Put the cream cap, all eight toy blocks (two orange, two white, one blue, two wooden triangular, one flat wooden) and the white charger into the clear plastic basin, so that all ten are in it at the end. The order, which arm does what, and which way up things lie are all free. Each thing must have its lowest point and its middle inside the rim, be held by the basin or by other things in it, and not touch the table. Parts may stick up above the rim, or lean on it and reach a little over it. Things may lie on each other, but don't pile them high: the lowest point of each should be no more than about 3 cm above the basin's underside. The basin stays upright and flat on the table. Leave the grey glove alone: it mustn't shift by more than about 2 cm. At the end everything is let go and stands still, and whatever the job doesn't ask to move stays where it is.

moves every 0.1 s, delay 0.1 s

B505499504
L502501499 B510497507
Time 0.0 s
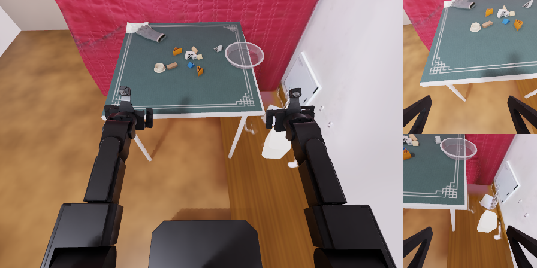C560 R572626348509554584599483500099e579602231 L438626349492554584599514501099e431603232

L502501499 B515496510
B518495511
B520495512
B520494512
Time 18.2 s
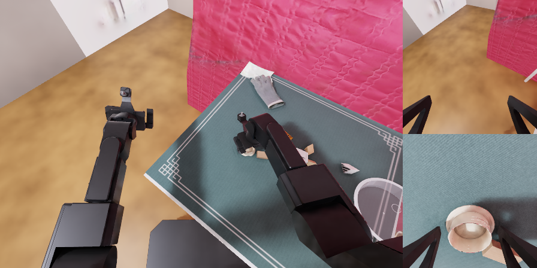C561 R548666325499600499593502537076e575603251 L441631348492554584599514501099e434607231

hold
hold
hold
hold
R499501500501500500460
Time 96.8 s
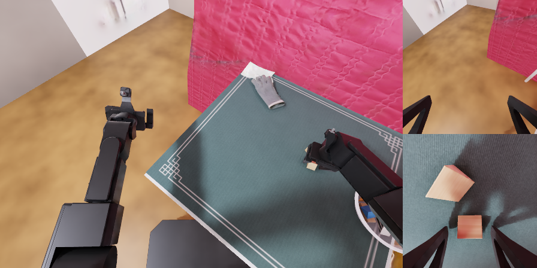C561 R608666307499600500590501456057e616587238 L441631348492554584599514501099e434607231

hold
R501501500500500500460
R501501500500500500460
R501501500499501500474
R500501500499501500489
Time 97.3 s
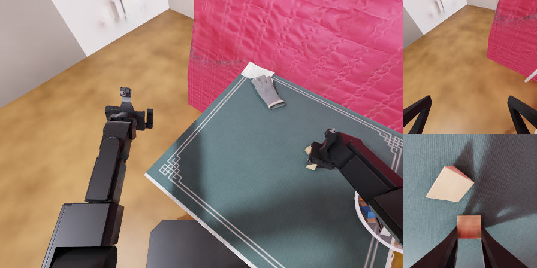C561 R608666307499600500590501456028e616587238 L441631348492554584599514501099e434607231

R500501501500500500489
R499501500500500500489
R500492499
R500483499
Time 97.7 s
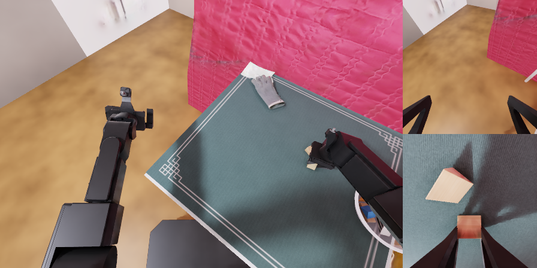C561 R608666307499600499589500455028e616586237 L441631348492554584599514501099e434607231

R508469495502497500490
R520459488502497499490
R542464471501497497490
R550472463501495498490
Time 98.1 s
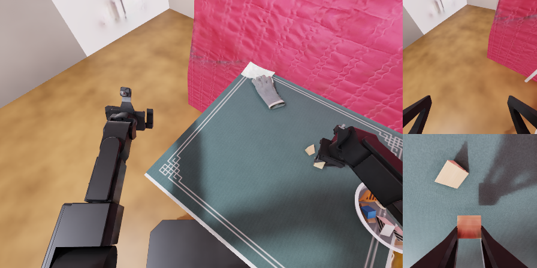C561 R611655305497600500590503457028e622581232 L441631348492554584599514501099e434607231

R556485453499495497490e535459461
R559492453499495497490e531458465
R560495453499494497490
R561498453499496497490
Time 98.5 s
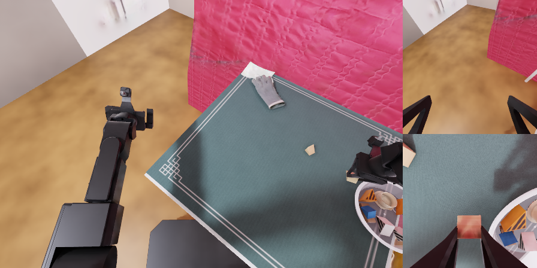C561 R631649289497600502594504465028e634567218 L441631348492554584599514501099e434607231

R564500448497497497490
R564500449497497497490
R563500451497498496490
R560500453497498496490
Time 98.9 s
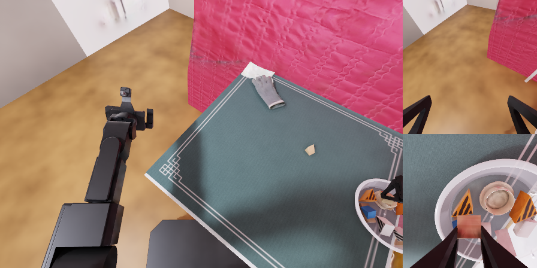C561 R652649271497600502596504473028e640555210 L441631348492554584599514501099e434607231

R551502460497499497490
R546503465497501497490
R533505476498501498490
R526506481497501497490
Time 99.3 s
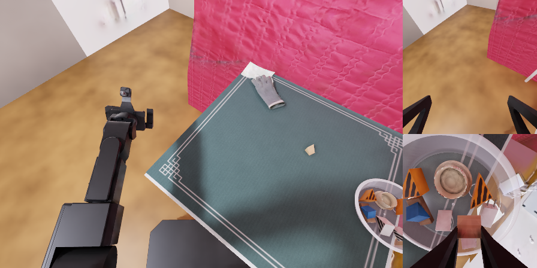C561 R668651258497600502597503475028e642550208 L441631348492554584599514501099e434607231

R515504491
R506502497
R502501497
R502500498
